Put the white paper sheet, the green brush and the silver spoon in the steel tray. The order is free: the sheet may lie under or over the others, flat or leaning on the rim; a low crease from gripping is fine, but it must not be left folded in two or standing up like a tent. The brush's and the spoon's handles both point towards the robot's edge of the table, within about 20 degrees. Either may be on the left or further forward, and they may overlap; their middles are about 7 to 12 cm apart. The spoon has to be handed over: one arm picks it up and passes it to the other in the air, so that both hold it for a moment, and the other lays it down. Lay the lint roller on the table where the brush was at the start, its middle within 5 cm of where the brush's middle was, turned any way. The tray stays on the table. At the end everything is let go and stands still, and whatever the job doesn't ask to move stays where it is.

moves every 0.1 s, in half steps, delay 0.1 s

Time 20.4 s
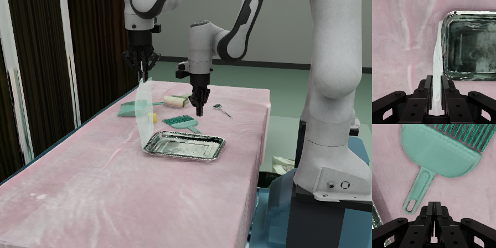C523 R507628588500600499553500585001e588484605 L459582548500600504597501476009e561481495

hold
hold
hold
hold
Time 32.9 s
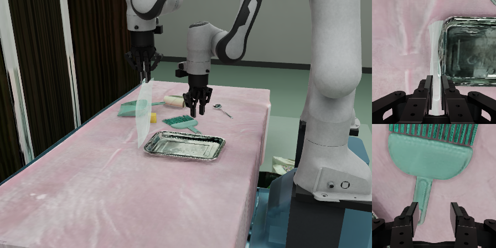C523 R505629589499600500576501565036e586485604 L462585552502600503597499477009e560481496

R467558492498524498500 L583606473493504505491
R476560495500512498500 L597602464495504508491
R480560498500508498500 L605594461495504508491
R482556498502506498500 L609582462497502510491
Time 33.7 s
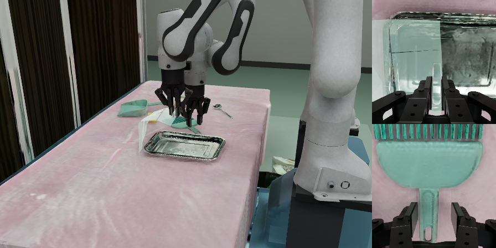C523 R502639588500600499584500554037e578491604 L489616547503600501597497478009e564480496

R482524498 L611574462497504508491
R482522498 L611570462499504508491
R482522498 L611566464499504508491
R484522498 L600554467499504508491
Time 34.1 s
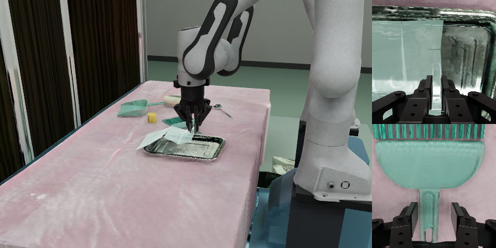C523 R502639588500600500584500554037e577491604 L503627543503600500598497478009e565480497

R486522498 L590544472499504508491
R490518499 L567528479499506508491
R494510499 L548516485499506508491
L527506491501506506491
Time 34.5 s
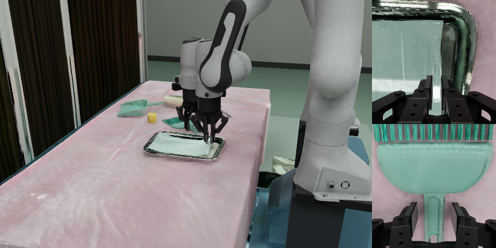C523 R500642587500600500585500553037e575493604 L515634539502600500598497478009e565480498

L513500495501504506491
L506496497501504506491
L504496498501504506491
L504496496501504506491
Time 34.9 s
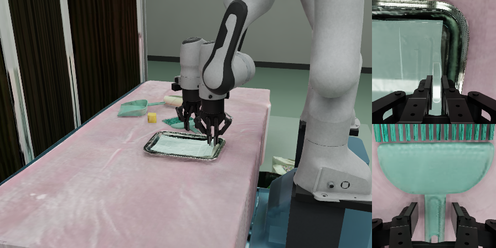C523 R500642587500600500585499553037e574493604 L517635539502600499597498478009e565480498

L504496496501504506491
L506496497501504506491
L507496495
L503494494
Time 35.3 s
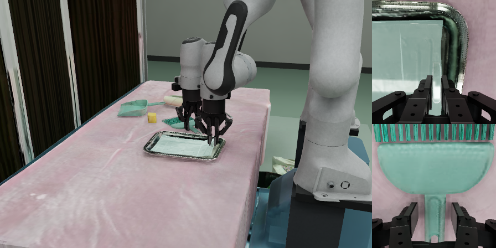C523 R500642587500600500585499553037e574493604 L518635539500600500597500477009e566480498

L500494496
L498494498
L498496500
hold
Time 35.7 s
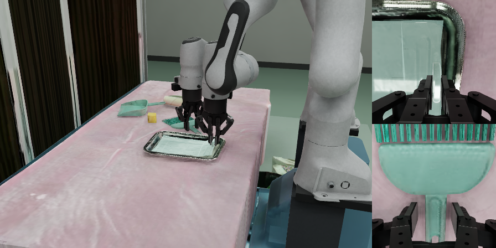C523 R500642587500600500585500553037e574493604 L518634538499600501597501476009e567479498

hold
hold
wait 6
R500502500498500500495 L500502500498500498519
R500504500498500500495 L500502500498500498519
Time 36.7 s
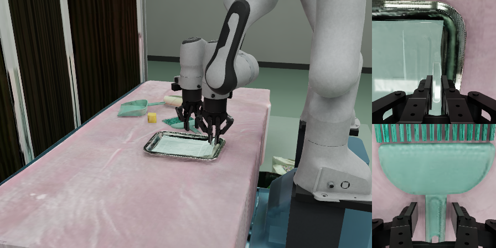C523 R500642587500600500585500553037e574493604 L518634538499600500597501476009e567479497

R500504500498500500490 L500502500498500498519
R502506502500500498494 L498500502500500500509
R502506502500500498489 L496484504
R508500501498500498495e502498502 L496470504
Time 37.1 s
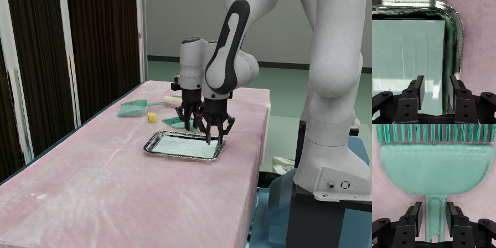C523 R500642587500600500585500553027e574493604 L518634538499600500597501476028e568479497

R508500501498500498473 L472436495496478500500
R508500501498498498477 L451404489492458501500
R508502501498498498477 L410388476486424502500
R508502501498498498477 L377384464480400502500
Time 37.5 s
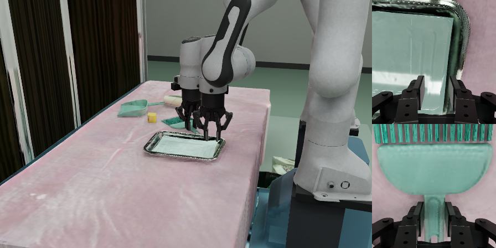C523 R500641587500600500585500553023e574493604 L515628537501600496599499488028e571478495

R508500499 L358396452476384499505
R508500499 L349414449475376493505
R508500499 L346430453477374487507
R508500499 L346444459480374482500
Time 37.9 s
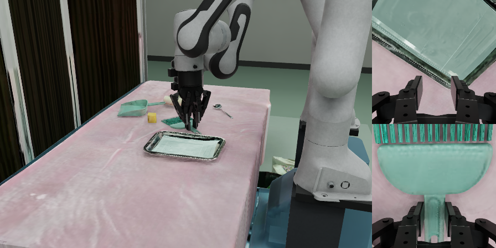C523 R500641587500600500585500553023e574493604 L497610530506599485589501546033e574477491

R508500499 L354462472483374474500
R508500499 L365476485489372471500
R508500499 L393492504498376468500
R508500499 L418502515504378468500
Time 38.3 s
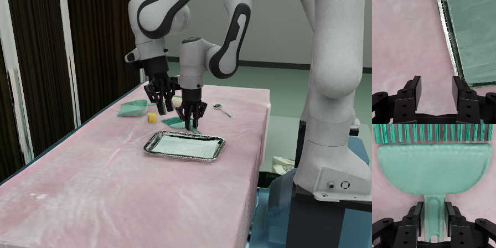C523 R500641587500600500585500553023e574493604 L478599520524596484542505591035e561480492

R508500499 L447510524507394471505
R508500499 L469512529511410475505
R508500497 L483510530512434481505
R508500497 L491506531512454485500
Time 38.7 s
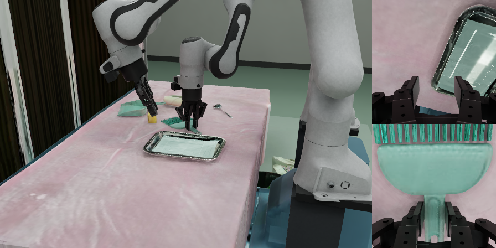C523 R500642588500600500584500554023e574493604 L470599519540592500490504599040e549486493

R508500497 L493502529511472491500
R508500497 L493500529513486493500
R508500497 L493502529513492495500
R508500497 L493504529513494495500
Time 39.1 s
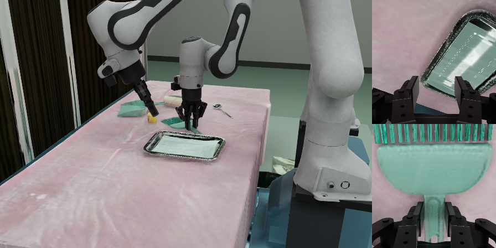C523 R500641588500600500584500554023e574493604 L470599520542591506476505597040e548487493

R508500497 L493504527513496495500
R508502497 L491504527512496497500
R508500497 L492506521510498497500
R508502497 L492506513508500499500
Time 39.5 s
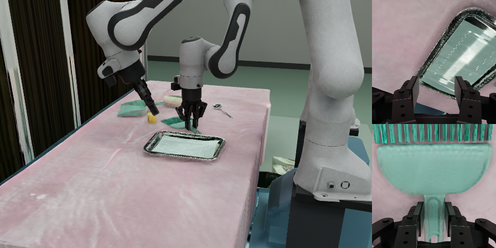C523 R500641588500600499584500554023e574493604 L470599522543590509474503596040e547487493

R508500497 L495504508506502499500
R508500497
R508500497
R508500497
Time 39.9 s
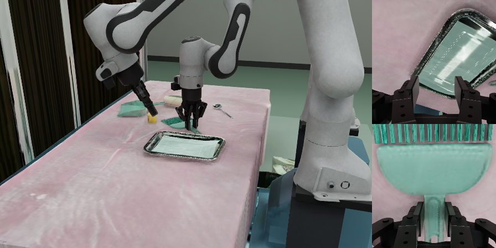C523 R500641588500600499584500553023e574493604 L469600523544589512473500596040e546488493

R508500497 L502496500
R508500497
R508502497
R508500497
R508500497
R508500497
R508500497
R508488497
R508474497
R509442475502490500490
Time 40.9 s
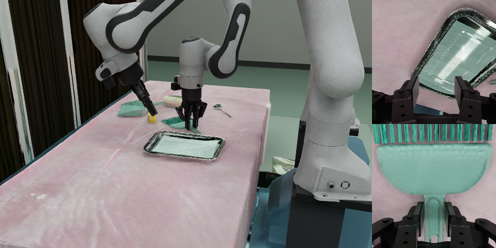C523 R500641588501600499585500553023e575493604 L469600523544589512474500597040e546488493

R505412454502478500490
R500408407502454504490
R494410373501434508490
R490432350501422508490
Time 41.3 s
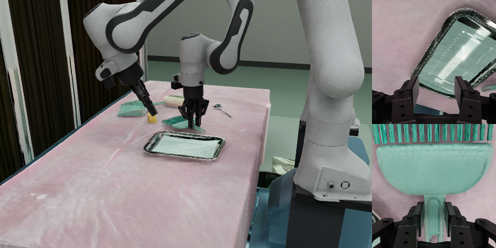C523 R503636579504600498577498564023e578491603 L469600523544589512474500597040e546488493

R491454342501416508490
R484476357503422508490
R473490376505428511490
R465512416505448511490
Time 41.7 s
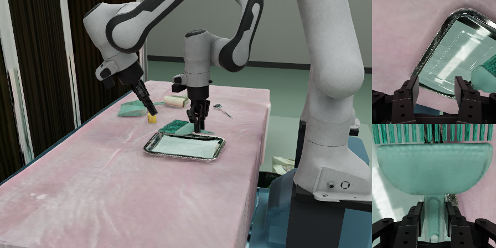C523 R507631555504600498546500589023e580489597 L469600523544589512474500597040e546488493

R460532447503466508490
R456536477503480506490 L504502498
R455534493503488508490 L504502498
R452526501503494510490 L502502498
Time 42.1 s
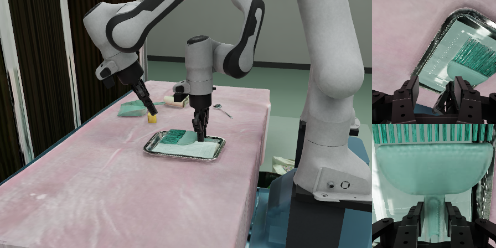C523 R508635547505600499530499595023e576492594 L469599523544589512474500597040e546488493

R452516499503496512490
R454512497503496512490
R456512495503496512490
R456510495501496512490
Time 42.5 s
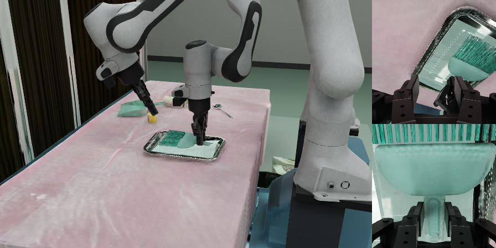C523 R508638547506600499529499596023e574494595 L469600523544589512474500597040e546488493

R456508495501498512490
R456508495501498512490
R456506495501498512490
R456506495501498510490
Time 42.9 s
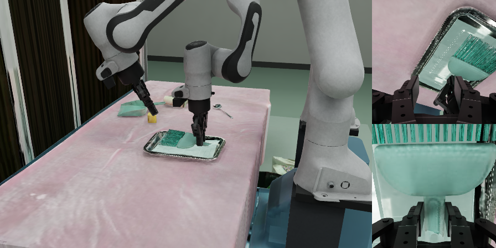C523 R507638547505600499528500596023e573495594 L469599523544589512474500597040e546488493

R464504496503498508490
R474500495503500506490
R484496496
R494496497
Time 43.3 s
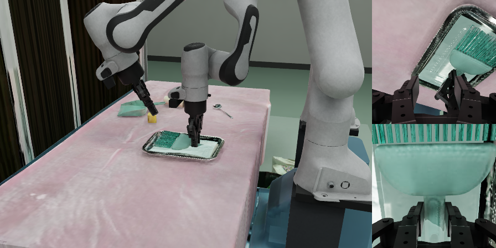C523 R502640547501600500527500596023e571497594 L469599523544589512474500597040e546488493

R500496500
R502496500
R504496502
R504496502
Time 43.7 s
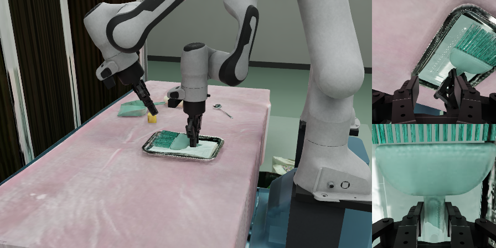C523 R502639546500600500528500596023e571497593 L469600523544589512474500597040e546488493

R504496502
R504496502
R504496502
R504496502
R504496502
R504496502
R504496502500500500514
R504496502500498500513
R504496502500500500513
R504494502500500500509
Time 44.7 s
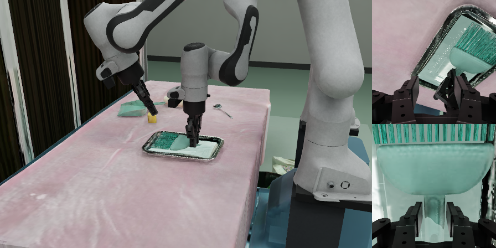C523 R502639546500600500528500596031e571497593 L469600523543589512474500597040e546488493

R504478502
R504462502
R520442536500512500500
R538426571500522500500
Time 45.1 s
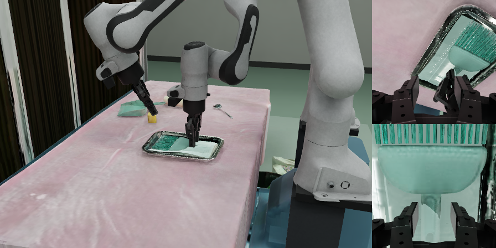C523 R501637547499600500528501596036e574494595 L469600523543589512474500597040e546488493

R565436620500538498500
R584452652502548498500
R594470667502554500500
R598482670500558500500
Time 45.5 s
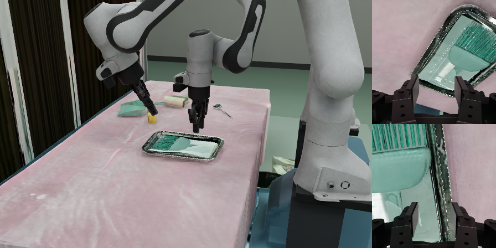C523 R507631563500600501543500590036e582488598 L469600523543589512474500597040e546488493

R598488668500560502500
R592488665500560502500
R589488663500560502495
R585486660502560504495
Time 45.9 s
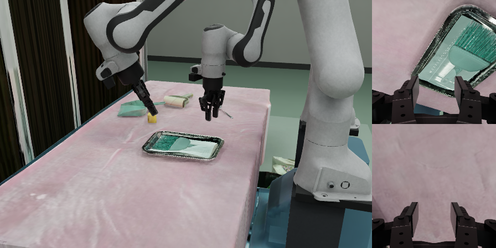C523 R521630589500600502567499574036e594481603 L469600523543589512474500597040e546488493

R581486656502558504494
R580488654502556504500
R568494630500550504500
R556502611500544504500
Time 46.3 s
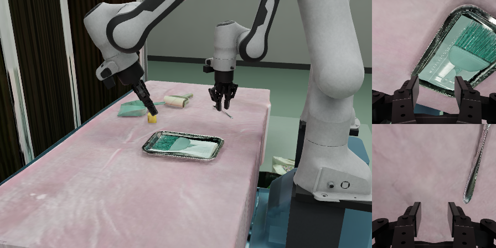C523 R534630616500600503587498550030e603478606 L469600523543589512474500597040e546488493

R535512568500530502500
R518518536500520502500
R505514511500510502500
R496512500
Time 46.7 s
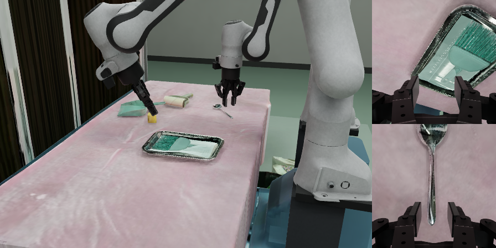C523 R540631626499600504592499538030e605478608 L469600523543589512474500597040e546488493

R494510499
R492510499
R492510499
R492510499
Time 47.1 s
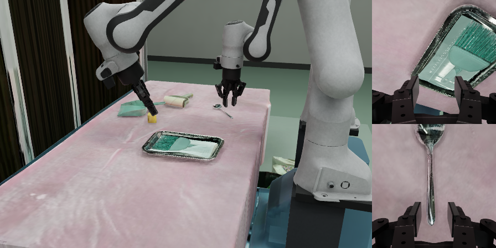C523 R540632625499600504593500538030e605478608 L469600523543589512474500597040e546488493

R492510499
R494508501
R494506501
R492504501
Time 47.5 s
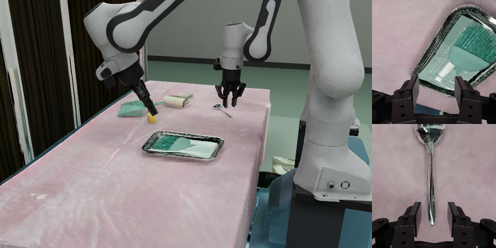C523 R540633625499600504593500537030e604478609 L469600523543589512474500597040e546488493

R492500501
R494498499
hold
hold
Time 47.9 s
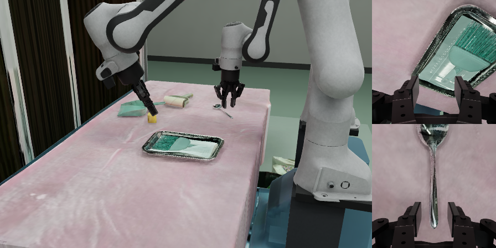C523 R539633625499600503593500538030e602478609 L469600523543589512474500597040e546488493

hold
R504498500
R504498500
R504498500
R504498500
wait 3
R502508500
R500518500
R500530500500498500500
R498540498
R494544495
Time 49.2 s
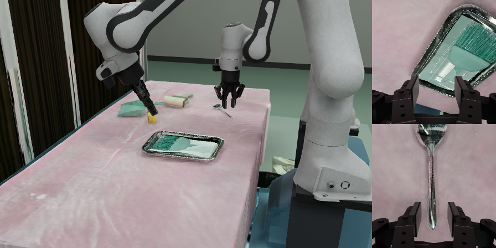C523 R540635626500600504593499538030e601479610 L469600523543589512474500597040e546488493

R492544495
R488536497
R486526498
R484518500
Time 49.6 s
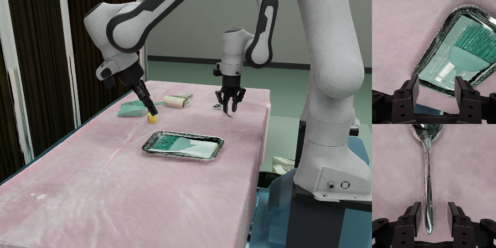C523 R541639625500600504593499538030e597481612 L469600523543589512474500597040e546488493

R484510500
R486508500
R486506498
R488506499
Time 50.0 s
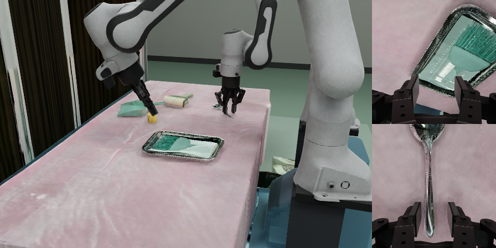C523 R540640625500600504593499538030e595482613 L469600523543589512474500597040e546488493

R490506499
R494506499
R496506500
hold
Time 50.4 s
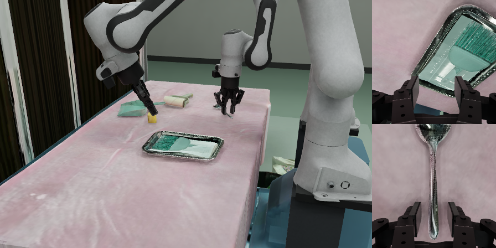C523 R539640625499600503592500538030e594482613 L469600523543589512474500597040e546488493

hold
hold
hold
hold
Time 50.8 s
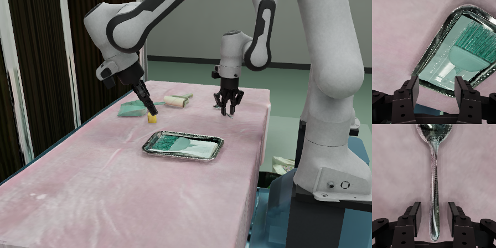C523 R539641625499600503592500538030e593482613 L469600523543589512474500597040e546488493

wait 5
R502498500500500500493
R502500500500500500493
R502500500500500500487
R502500500500500500494
R502500500500500500489
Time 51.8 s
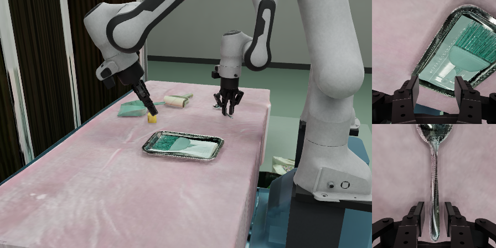C523 R539641625499600503592500538020e593482613 L469600523543589512474500597040e546488493

R500500500500500500494
R500500500500500500482
R502500500500500500487
R502500500500500500487
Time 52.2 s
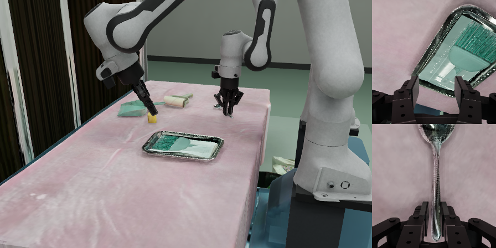C523 R538641625499600503592500538013e593482613 L469600523543589512474500597040e546488493

R502500500500500500487
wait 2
R502492500
R502482500
R499458494500496500490
R497434488500494500490
R487414456502478500490
R478402427504464500490
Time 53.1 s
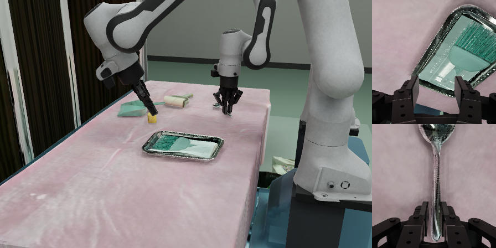C523 R537638624499600503592500540013e596481612 L469600523543589512474500597040e546488493

R468414388508448503490
R463430359508438505490
R461448341508430505490
R460462339508426505490
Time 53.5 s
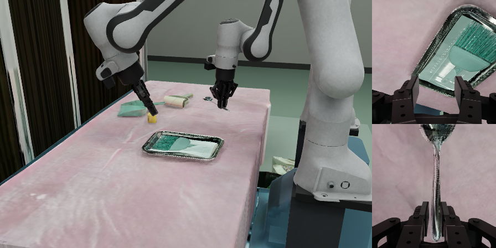C523 R530627608494600506579501561013e605477604 L469600523543589512474500597040e546488493

R453466344508424505490
R444468349508424505490
R438468350508424505490
R434472348508424505490
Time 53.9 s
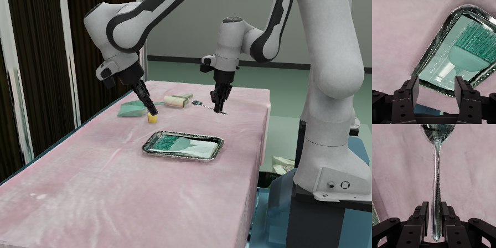C523 R524622583487599506552502586013e606477598 L469600523543589512474500597040e546488493

R433478344506422505490 L511502505
R431484339504422504490 L525504509
R433490342502424504490 L556508520
R435492346500428502490 L585510530500502500500
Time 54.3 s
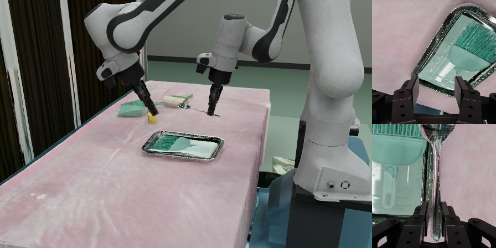C523 R514616557478598502511500599013e602478595 L471601524544589511474500597040e547487493

R441496365500438502490 L601506535
R447498383500446500490 L609500536
R459500415500460500490 L589494528
R468502440500470498490 L570490520
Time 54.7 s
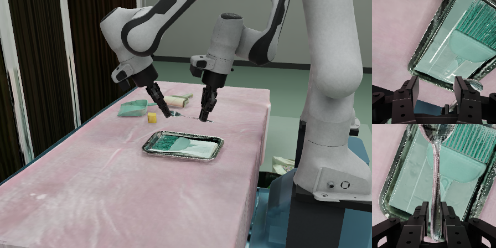C523 R507614539476597495484501599013e595481593 L483603529545589508477503597040e552485494

R480504466502480498490 L545490511506498503500
R486504480502488496490 L527490507506496503500
R491504487502492496490 L515492508506496501500
R493504489502494496490 L511494507506496501500
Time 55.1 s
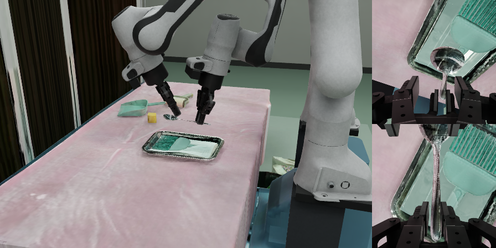C523 R505614536476597494478501598013e592483593 L487603529544589508477503597040e556482493

R495502489502494496490 L511494509506496501500
R495502489500494496490 L511494509506496501500
R495502489 L511494509506496501500
R497502494 L509492507506498501500
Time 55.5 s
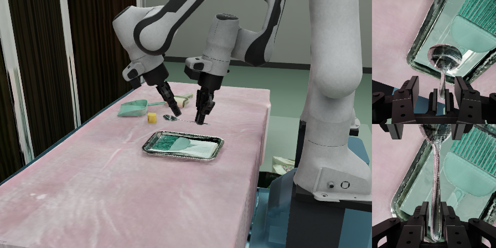C523 R505614535476597494476500597013e591483593 L487603529544590509477502597040e557482493

R498504498 L506494505
L502496500
hold
hold
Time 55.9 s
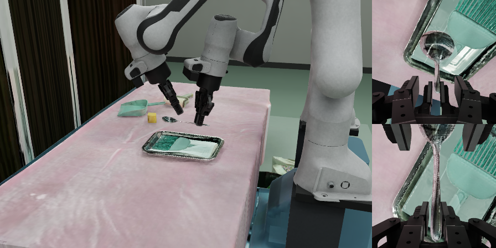C523 R505615534477597494475500597013e590483593 L489602530543590511475500597040e558481492

R502496500
R502496498
R502496500
hold
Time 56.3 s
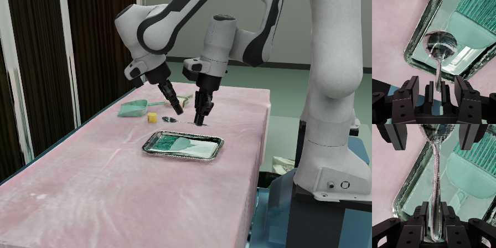C523 R505615534478597493475501597013e590484594 L489602530543590511475500597040e559481492

hold
hold
hold
L502514502
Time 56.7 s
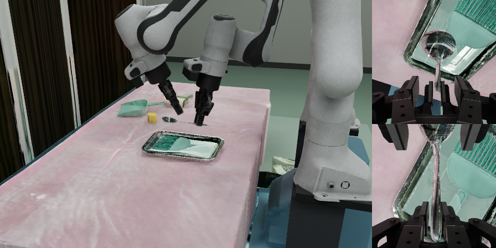C523 R505615534478597493475501597013e590484594 L489602530543590511476500597040e559481492

L506526505
L511544507
L517558510
L517560510
L515558510
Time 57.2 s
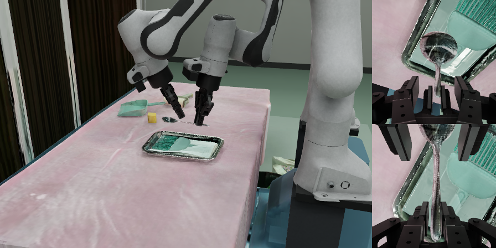C523 R505615534478597493475501597013e590484594 L491607531543590512476499597040e558482493

L509544509
L503532508498502498500
L499518508498502498494
L497510508498502500494
